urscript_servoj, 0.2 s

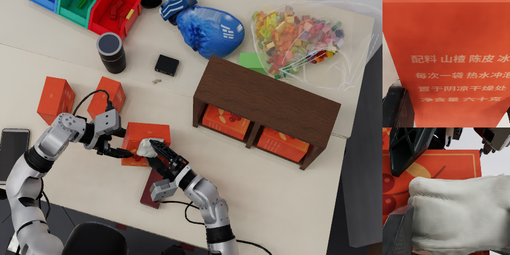R joints -36 -36 19 -2 -11 -29 27, 313 6 183, 38 93 4, 34 -18 92, 57. L joints -62 51 -22 3 -41 65 -63, 317 65 145, 15 -82 -56, -88 -37 29, 49. Camera 42 -174 1392, 28 8 -96, 30 -95 0
servoj([-0.6258, -0.6295, 0.3276, -0.0318, -0.1940, -0.5006, 0.4796]) # right
rq_move(78) # right
servoj([-1.0880, 0.8967, -0.3833, 0.0600, -0.7181, 1.1315, -1.1025]) # left
rq_move(103) # left

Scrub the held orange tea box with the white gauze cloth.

servoj([-0.5513, -0.6027, 0.3583, -0.0207, -0.3122, -0.5483, 0.4005]) # right
rq_move(203) # right
servoj([-1.0960, 0.8952, -0.3843, 0.0704, -0.7170, 1.1224, -1.1119]) # left
rq_move(235) # left
